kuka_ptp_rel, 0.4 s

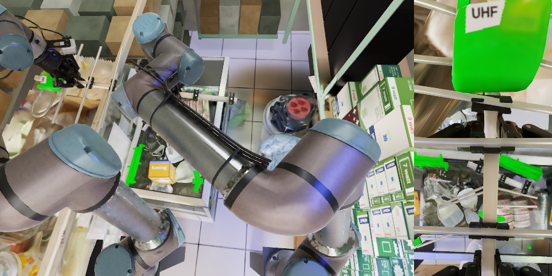R joints -41 -115 -71 -84 86 142, 554 139 249, 4 -7 -100, 100 -4 5, 17. L joints -50 -108 -77 -92 78 134, 571 488 279, 3 -24 -97, 100 -4 5, 17. Camera 79 -42 984, 39 8 -92, 7 -100 -6

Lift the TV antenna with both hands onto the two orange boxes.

R: PTP_REL {A1 -0.78, A2 0.92, A3 2.38, A4 -3.22, A5 -0.02, A6 -1.96}
R: GRIP(0.4)
L: PTP_REL {A1 -0.43, A2 1.53, A3 1.55, A4 -2.92, A5 -0.18, A6 -1.62}
L: GRIP(0.5)
